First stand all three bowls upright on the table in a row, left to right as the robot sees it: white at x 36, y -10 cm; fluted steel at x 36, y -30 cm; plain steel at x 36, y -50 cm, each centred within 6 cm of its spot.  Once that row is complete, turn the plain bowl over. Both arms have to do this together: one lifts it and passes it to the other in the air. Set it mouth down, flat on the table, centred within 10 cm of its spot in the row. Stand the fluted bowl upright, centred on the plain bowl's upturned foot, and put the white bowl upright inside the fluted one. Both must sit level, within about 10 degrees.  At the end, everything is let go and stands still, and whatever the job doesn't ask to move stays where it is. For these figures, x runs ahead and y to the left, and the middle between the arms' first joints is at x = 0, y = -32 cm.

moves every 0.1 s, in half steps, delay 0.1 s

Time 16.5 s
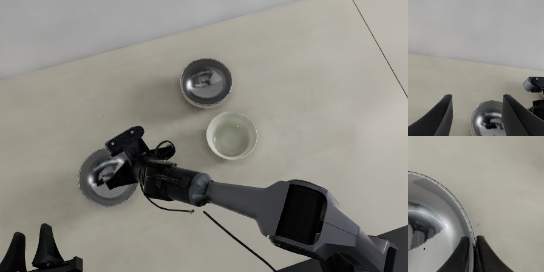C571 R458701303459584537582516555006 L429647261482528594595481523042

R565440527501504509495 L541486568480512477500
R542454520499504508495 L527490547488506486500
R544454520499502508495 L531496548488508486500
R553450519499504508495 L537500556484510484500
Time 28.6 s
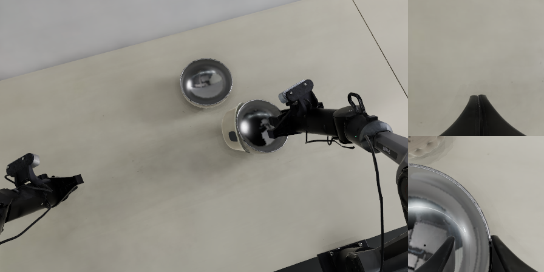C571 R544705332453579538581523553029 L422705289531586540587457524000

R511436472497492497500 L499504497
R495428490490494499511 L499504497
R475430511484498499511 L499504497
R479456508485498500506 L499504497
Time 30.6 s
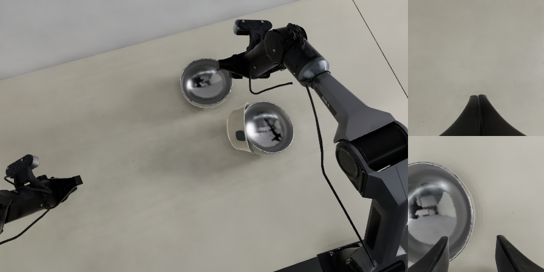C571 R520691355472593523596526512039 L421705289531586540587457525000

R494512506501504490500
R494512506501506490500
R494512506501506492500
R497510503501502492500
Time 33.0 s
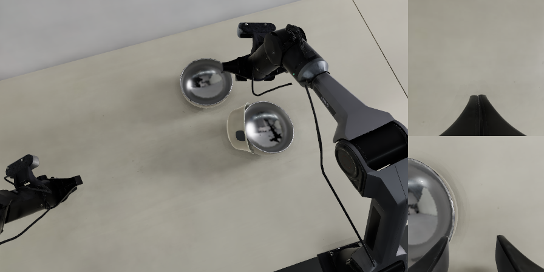C571 R526692354478595522597520511039 L421706289531586540587457525000

R569480482503496505500
R569480480
R570486472500494506500
R567494461499492508500
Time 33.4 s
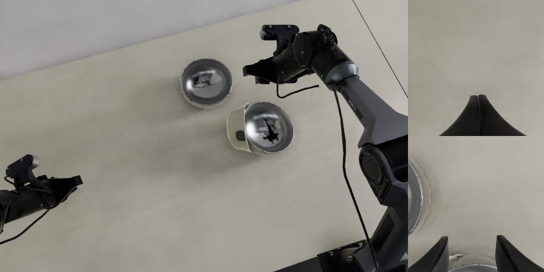C571 R538690350476595521597522513039 L421706289531586540587457525000

R554498463499492510500
R544506455499492516500
R536512446500490521500
R533514443499490523500
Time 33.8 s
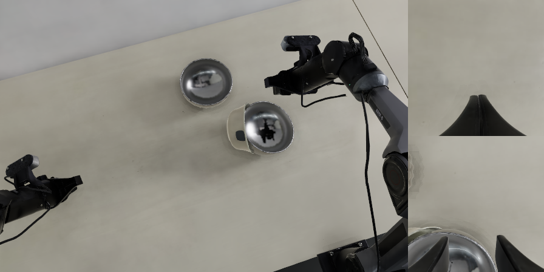C571 R547691342470594518595527517039 L421706289531586540587457525000

R526512452499494523500
R520508462501496521500
R516504469503498518500
R514502477503500516500
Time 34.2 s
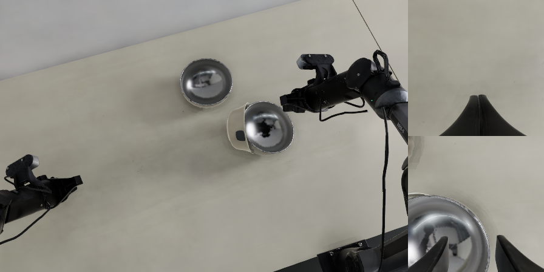C571 R552694333459590515590538520039 L421706289531586540587457525000

R510500482502500513500
R508498488503500511500
R507498490503500509500
R506498487503502509500
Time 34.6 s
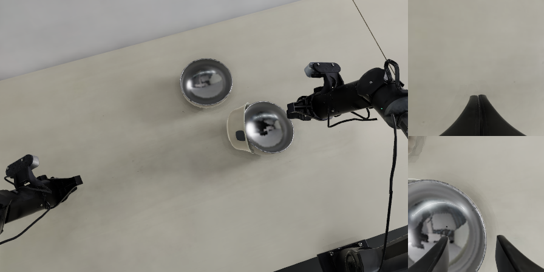C571 R554695330454587515588543521039 L421706289531586540587457525000

R506498487501502509500
R507498490502502507500
R506498496502502507500
R503496499503502505500
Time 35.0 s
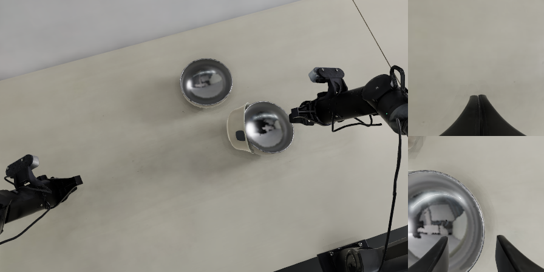C571 R555696327451586516587546520039 L421706289531586540587457525000

R499494502
R499494502
R499494502
R499494504
R499494504
R499494504
R499494504
R499494504
R499494504
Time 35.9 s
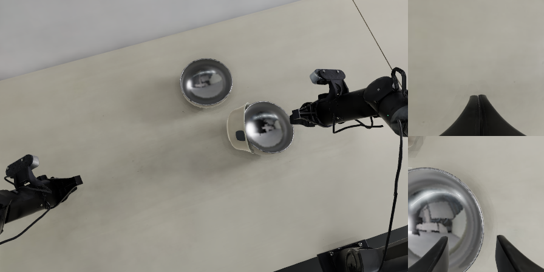C571 R555696327451585516586546521039 L421706289531586540587457525000

R499494504
R501496503
hold
hold
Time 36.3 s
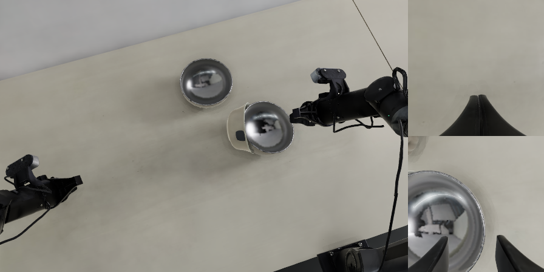C571 R555695327450585517586547520039 L421706289531586540587457525000

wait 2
R497510501
R494520500
R488544498
R482568496499500497500
R480576496
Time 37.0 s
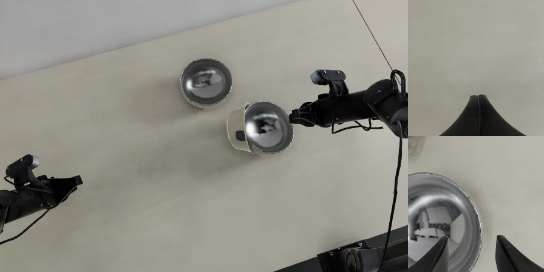C571 R555698328450584519586547520039 L421706289531586540587457525000

R480570498
R484550499
R486534498
R491522495498498499461
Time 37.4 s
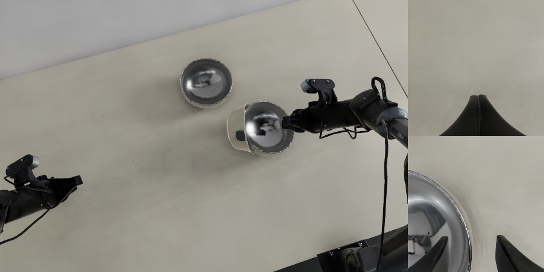C571 R553708328451585520587545519039 L421706289531586540587457525000

R494514494498498499461
R494512492497498501476
R494510492497498501495
R494510492
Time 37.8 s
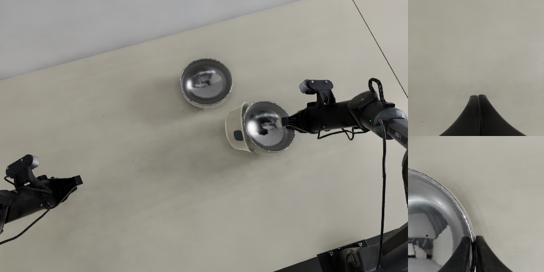C571 R553709329451585520587545520005 L421706289531586540587457525000

R494510492
R494510492
R494510492 L502500501
R496510492
R498508493 L513488511497502501540
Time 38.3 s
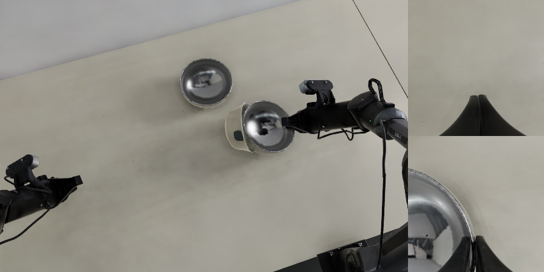C571 R552709329451585521587546520005 L421706289531586540587457525000

R498506493 L527478521497502501540
R498502493497498497496 L543464537495502503529
R498498493497498495496 L556454547497506503509
R500494494497498495496 L557450546497506503500
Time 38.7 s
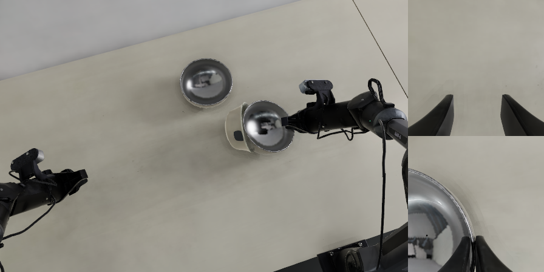C571 R552709328451585520587546519005 L425704292530587538587458527040

R502486494499496491496 L564450544497506503500
R503480497501496490496 L567452540497504503500
R503474499503496490496 L571452542497504503500
R504466501505498491496 L575456541
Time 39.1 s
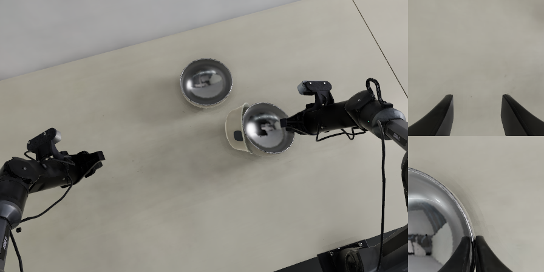C571 R552708327454587518588543519005 L435698300529589535588460526040

R503460505506498489496 L578460540
R504458508506500489496 L579466536497504503500
R502466507504500493496 L553478523
R503466505505500491496 L555482520
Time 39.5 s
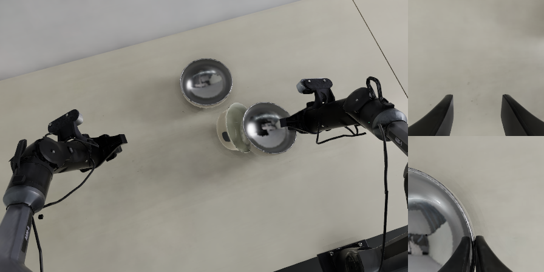C571 R553704326459589519591537519005 L448692307529589534588461526040

R503464505506498489496 L564484523
R503458505507498485496 L579480530501502503500
R503464505506500489496 L563482520
R504464506506500489496 L562486518
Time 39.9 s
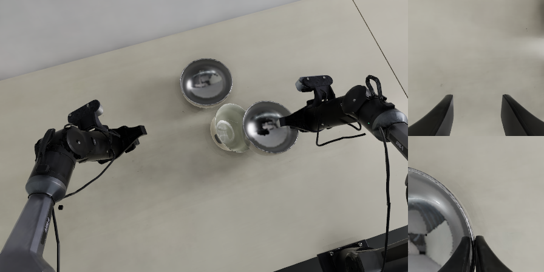C571 R554701326464591519592532521005 L457690310529590533589462526040

R509462505506500489496 L570486518504500501500
R511458506506500487496 L581486522
R508464507506500489496 L563486518
R518466508504500493496 L563488520506498502500
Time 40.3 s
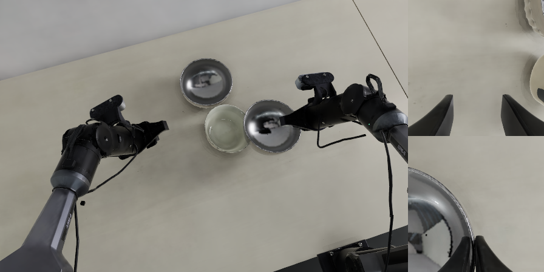C571 R555698326470593520594526522005 L468690312529590533589462526040

R529466509506500496496 L569490520508498501500
R534464511506500496496 L582490520509498499500
R532468512508500496496 L564490516509500499500
R530472512508500496496 L556490514509500499500
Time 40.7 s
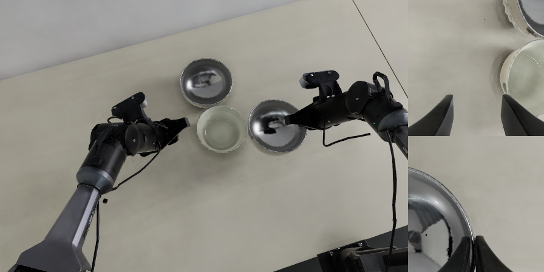C571 R558696325472594519595524521005 L479690314528590534588462527040

R528474511507500498496 L550490514508500501500
R526474510505500497496 L551490512508500501500
R524476512 L547490511508500501500
R519476512507498498496 L539490510509500499500
